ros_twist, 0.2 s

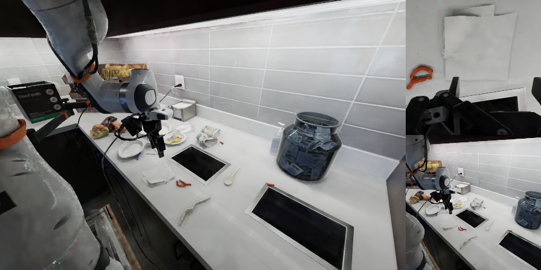R 336 268 108, -1 -3 -100, 13 99 -3, 87. Camera 97 -288 515, 59 64 -49, 72 -69 -2

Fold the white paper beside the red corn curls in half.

twist: {linear: {x: -0.019, y: 0.061, z: -0.036}, angular: {x: 0.02, y: 0.01, z: -0.03}}
gripper: {position: 0.087}
